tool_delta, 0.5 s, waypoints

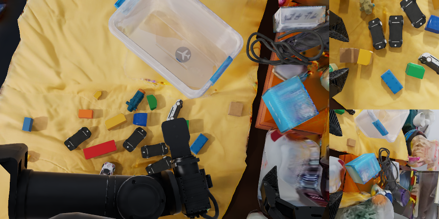R 251 767 43, 5 60 80, 100 -1 -5, 95. L 45 948 -2, 1 100 1, 97 -1 22, 51. Camera 993, 0 98 18, 100 0 0

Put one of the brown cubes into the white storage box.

L495500516501499499500
